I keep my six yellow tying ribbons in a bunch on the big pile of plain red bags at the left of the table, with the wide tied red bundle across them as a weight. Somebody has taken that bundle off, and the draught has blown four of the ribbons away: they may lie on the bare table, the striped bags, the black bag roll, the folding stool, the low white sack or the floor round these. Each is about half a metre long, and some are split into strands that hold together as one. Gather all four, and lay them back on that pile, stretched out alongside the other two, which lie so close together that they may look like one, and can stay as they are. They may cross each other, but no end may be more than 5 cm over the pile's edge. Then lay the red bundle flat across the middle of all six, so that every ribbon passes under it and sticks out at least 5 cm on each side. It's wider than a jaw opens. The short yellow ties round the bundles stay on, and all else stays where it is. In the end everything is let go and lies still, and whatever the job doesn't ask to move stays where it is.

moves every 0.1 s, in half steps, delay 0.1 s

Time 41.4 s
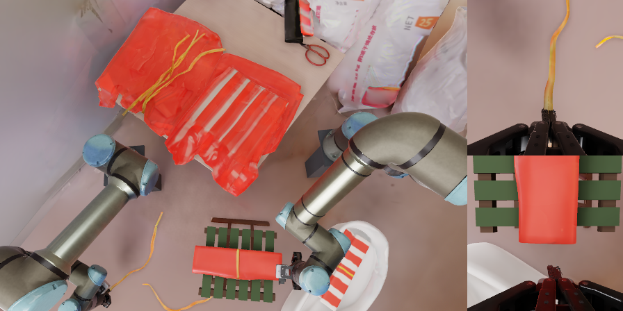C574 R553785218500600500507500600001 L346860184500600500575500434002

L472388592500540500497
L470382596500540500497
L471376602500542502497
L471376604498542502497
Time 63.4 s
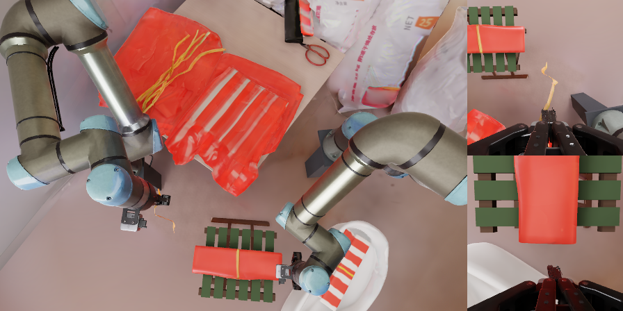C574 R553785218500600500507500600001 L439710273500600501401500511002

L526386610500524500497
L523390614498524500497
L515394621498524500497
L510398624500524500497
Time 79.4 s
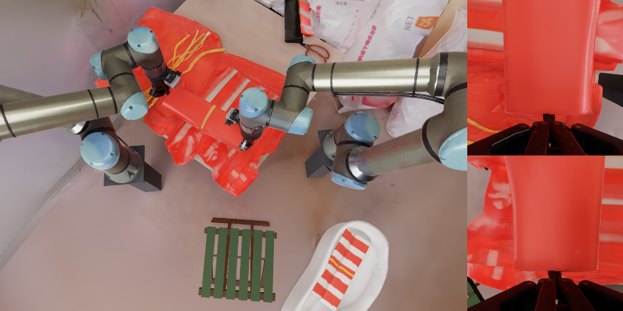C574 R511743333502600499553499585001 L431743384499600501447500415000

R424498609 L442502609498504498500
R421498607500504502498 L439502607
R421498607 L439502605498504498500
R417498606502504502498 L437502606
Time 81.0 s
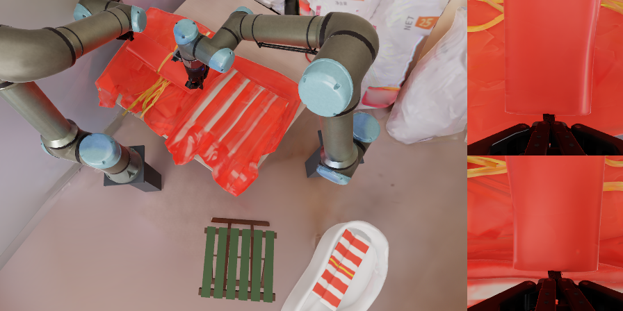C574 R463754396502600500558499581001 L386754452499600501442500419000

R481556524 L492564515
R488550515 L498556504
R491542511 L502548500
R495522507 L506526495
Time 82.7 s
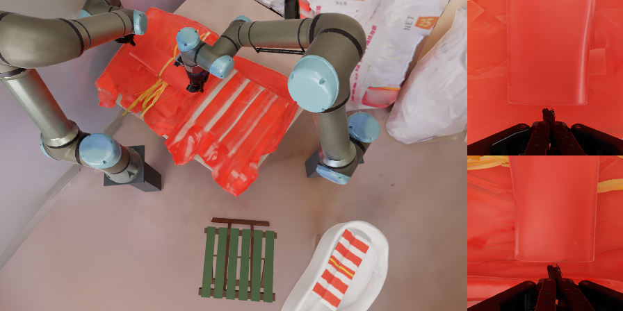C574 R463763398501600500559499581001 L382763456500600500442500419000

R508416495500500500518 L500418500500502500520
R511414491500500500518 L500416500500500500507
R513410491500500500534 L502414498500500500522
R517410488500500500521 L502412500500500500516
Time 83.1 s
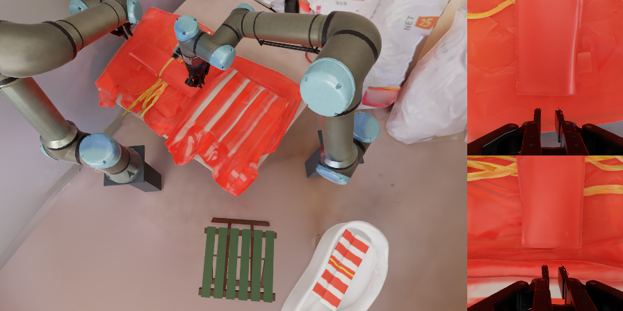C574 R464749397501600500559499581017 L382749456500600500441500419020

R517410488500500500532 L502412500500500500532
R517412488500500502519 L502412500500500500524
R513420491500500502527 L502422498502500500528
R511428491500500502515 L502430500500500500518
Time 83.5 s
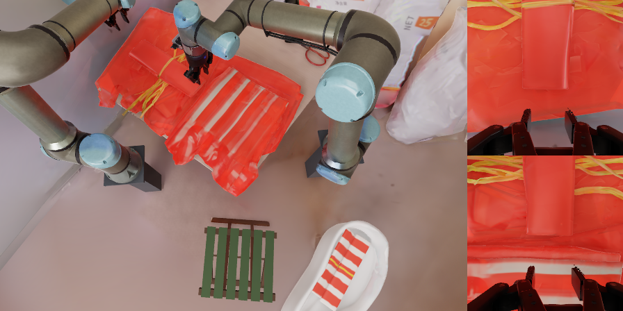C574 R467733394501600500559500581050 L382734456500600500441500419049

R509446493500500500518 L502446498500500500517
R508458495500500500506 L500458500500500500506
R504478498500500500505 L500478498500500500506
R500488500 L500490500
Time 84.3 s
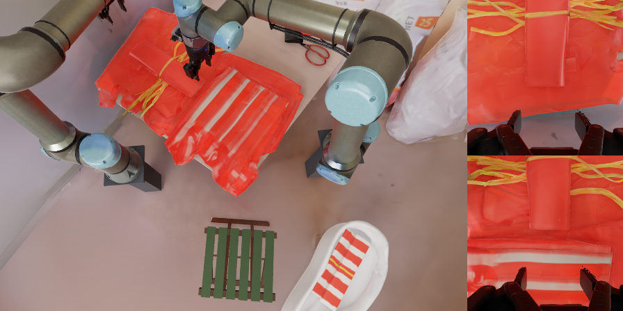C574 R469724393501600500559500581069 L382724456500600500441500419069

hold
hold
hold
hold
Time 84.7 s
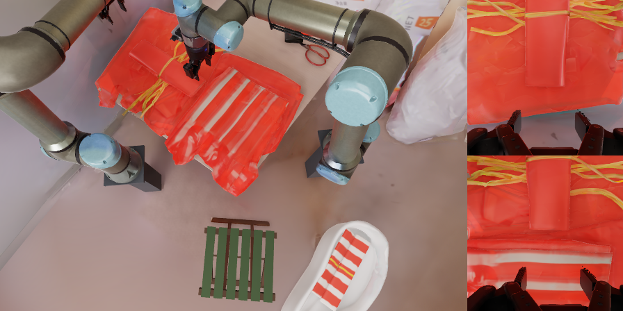C574 R469724393501600500559500581069 L382724456500600500441500419069

hold
hold
hold
hold
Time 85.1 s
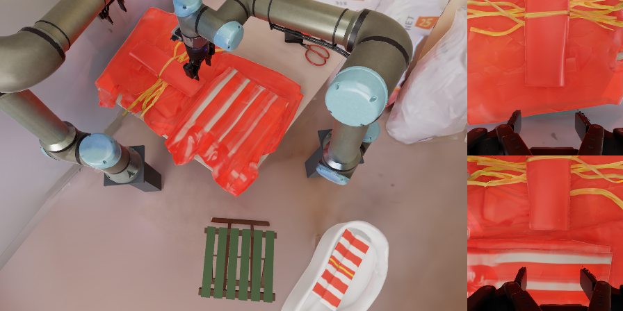C574 R469724393501600500559500581069 L382724456500600500441500419069

hold
hold
hold
hold
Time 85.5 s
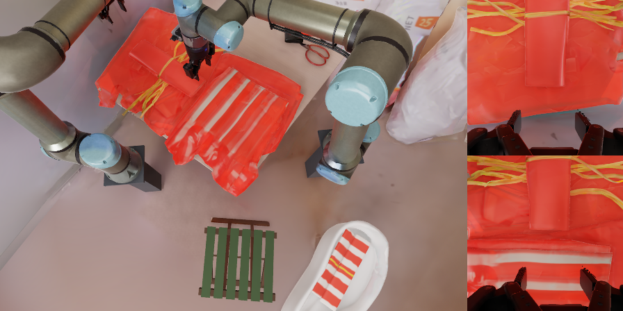C574 R469724393501600500559500581069 L382724456500600500441500419069

done
